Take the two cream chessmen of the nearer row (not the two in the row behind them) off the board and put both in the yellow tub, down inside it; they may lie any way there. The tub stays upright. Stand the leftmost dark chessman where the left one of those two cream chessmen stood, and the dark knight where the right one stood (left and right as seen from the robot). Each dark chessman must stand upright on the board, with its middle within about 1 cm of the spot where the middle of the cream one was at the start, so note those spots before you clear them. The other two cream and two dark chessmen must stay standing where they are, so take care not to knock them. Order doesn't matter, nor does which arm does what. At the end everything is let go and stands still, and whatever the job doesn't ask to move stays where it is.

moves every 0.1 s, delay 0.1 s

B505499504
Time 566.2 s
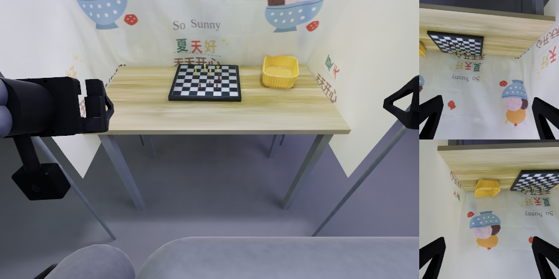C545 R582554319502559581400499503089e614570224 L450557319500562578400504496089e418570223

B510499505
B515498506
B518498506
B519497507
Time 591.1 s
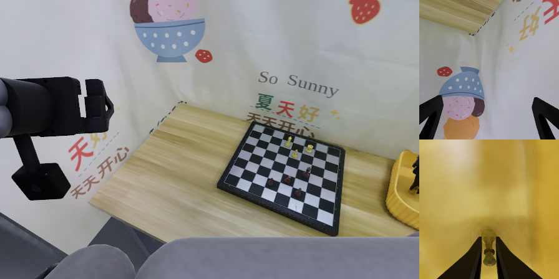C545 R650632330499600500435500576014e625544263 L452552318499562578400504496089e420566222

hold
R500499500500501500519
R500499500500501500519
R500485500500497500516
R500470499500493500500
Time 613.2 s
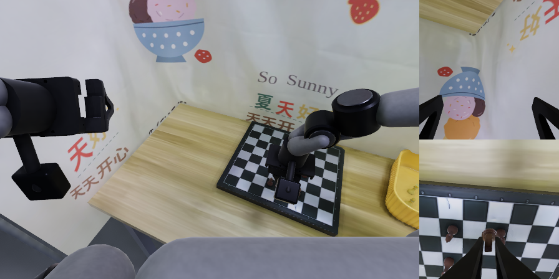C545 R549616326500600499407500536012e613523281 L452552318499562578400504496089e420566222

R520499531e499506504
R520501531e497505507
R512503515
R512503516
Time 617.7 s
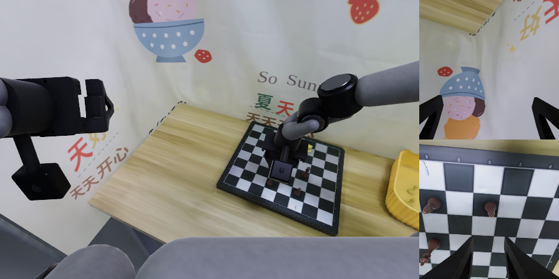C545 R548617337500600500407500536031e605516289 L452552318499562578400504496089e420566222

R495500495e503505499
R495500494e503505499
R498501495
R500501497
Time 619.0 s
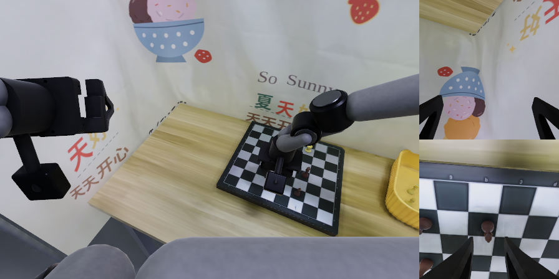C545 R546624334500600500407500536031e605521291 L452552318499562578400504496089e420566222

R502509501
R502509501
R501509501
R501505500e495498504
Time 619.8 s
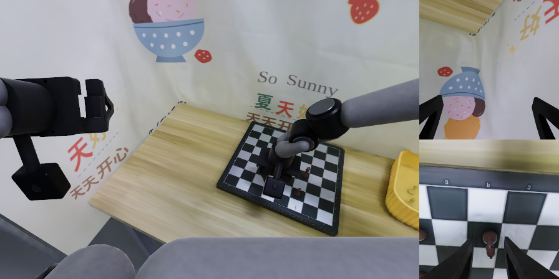C545 R546629334500600500407500537031e603523293 L452552318499562578400504496089e420566222

hold
R500499502
hold
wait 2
R500500500500500500469
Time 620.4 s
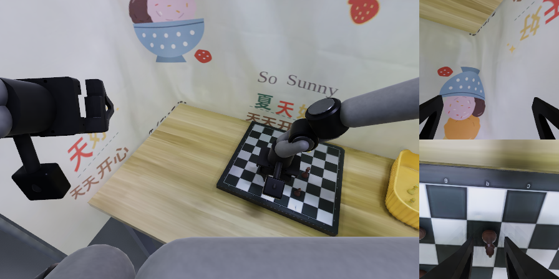C545 R546628334500600500407500537031e603522293 L452552318499562578400504496089e420566222

R500500500500500500469
R500500500500500500483
R500500500500500500489
R500500500500500500489
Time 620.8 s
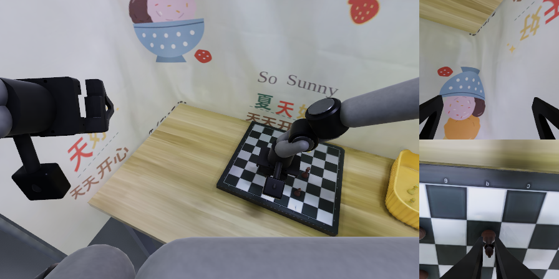C545 R546628334500600500407500536012e603522292 L452552318499562578400504496089e420566222

R500500500500500500489
R500476500
R500452500
R501461503
R500485504
R501501496
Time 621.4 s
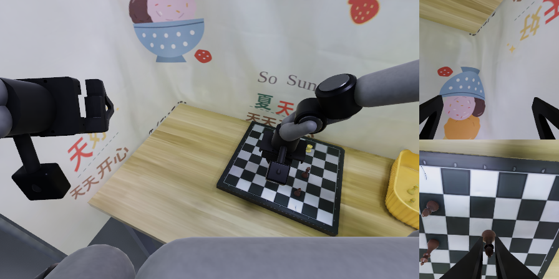C545 R546616336501600502407500537012e604515289 L452552318499562578400504496089e420566222

R501502495
R501502496
R501502496
R500502497
R500501498
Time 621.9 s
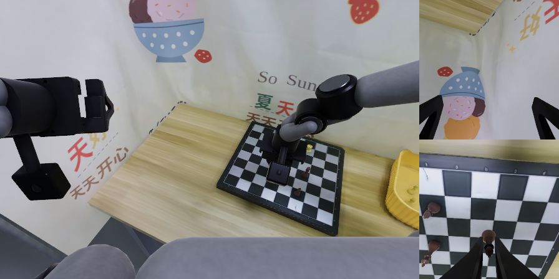C545 R546616335501600501407500536012e604515289 L452552318499562578400504496089e420566222

hold
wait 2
R503497511
R505494522
R509495535
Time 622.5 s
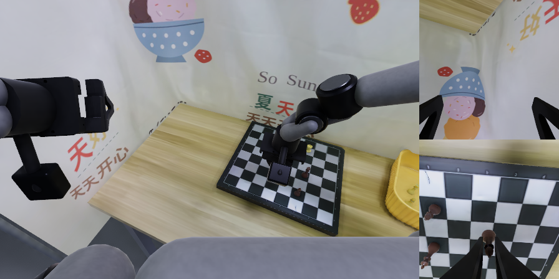C545 R547615337499600500407499536012e604516289 L452552318499562578400504496089e420566222

R508499535
R507503529
R506504528e490512513
R507505532e489515515
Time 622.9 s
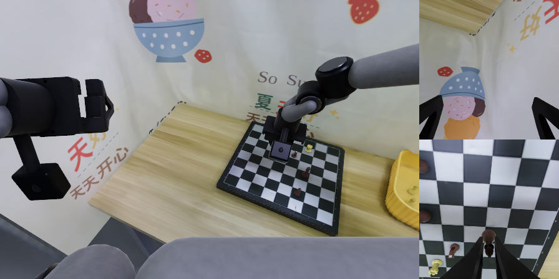C545 R550614350500600501407500537012e600518293 L452552318499562578400504496089e420566222

R506504530
R504507528
R503510528
R503512526
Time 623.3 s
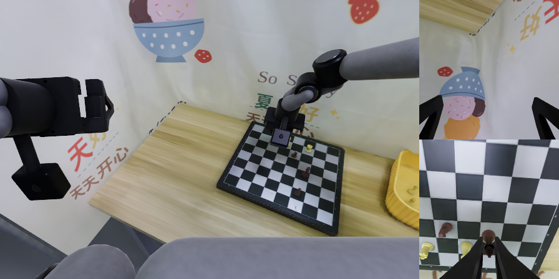C545 R554616363500600501407500537012e596523299 L452552318499562578400504496089e420566222

R501509514
R498512506
R498514505
R499515504
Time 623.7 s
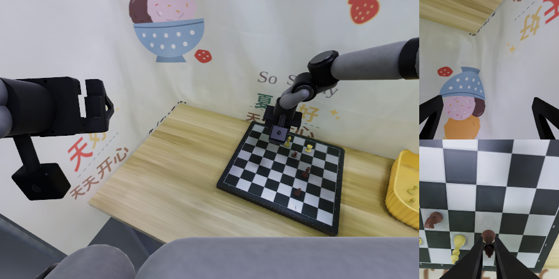C545 R555620368500600500407500537012e592527302 L452552318499562578400504496089e420566222

R500512503
R499509504
R499508504
R499508504
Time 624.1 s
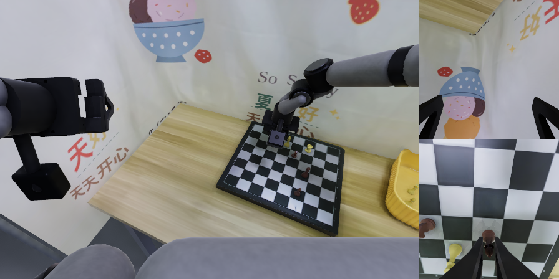C545 R555625369500600500407500537012e591530304 L452552318499562578400504496089e420566222

R499508503
R499507503
R500505503
R499502503
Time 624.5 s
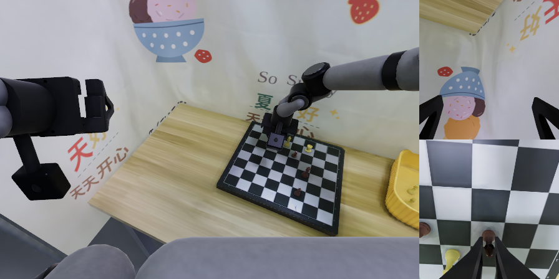C545 R555628369500600500407500537012e590532305 L452552318499562578400504496089e420566222

R499500502
R499500502
R499500503
R499499503
R499500501
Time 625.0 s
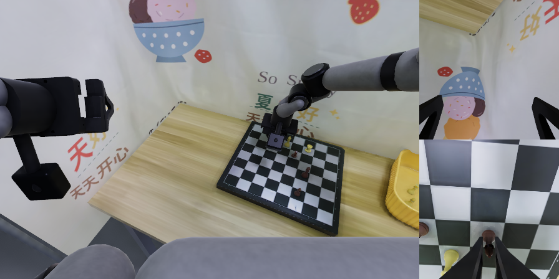C545 R555628370500600500407500537012e590532305 L452552318499562578400504496089e420566222

hold
hold
R500499501500500500521
R500499501500500500521
R500479500500500500517
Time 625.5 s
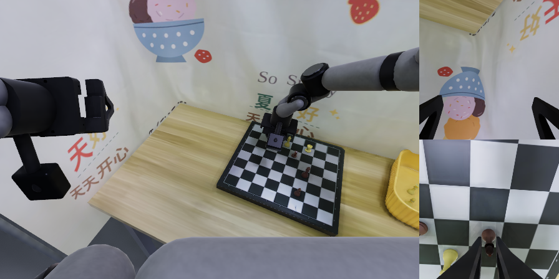C545 R555628370500600500407500537022e590532305 L452552318499562578400504496089e420566222

R500460500
R499442501
R498435502
R498458501e510485489
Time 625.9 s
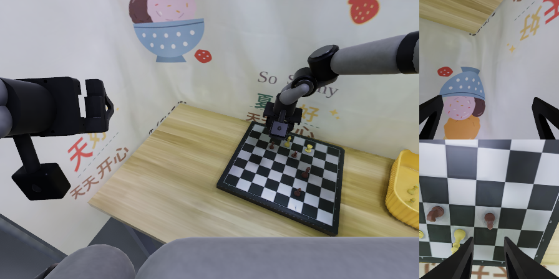C545 R555614369501600499407501537031e591525303 L452552318499562578400504496089e420566222

R499484500e507500495
R502503497
R503505497
R502500499
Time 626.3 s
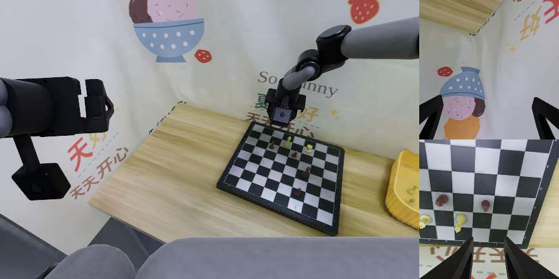C545 R553606370500600501407500536031e593521300 L452552318499562578400504496089e420566222

hold
hold
hold
hold
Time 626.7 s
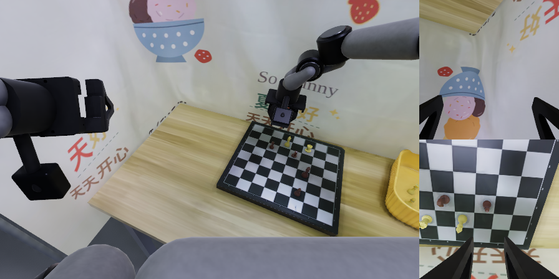C545 R554606369500600501407500536031e593522300 L452552318499562578400504496089e420566222

hold
hold
hold
hold
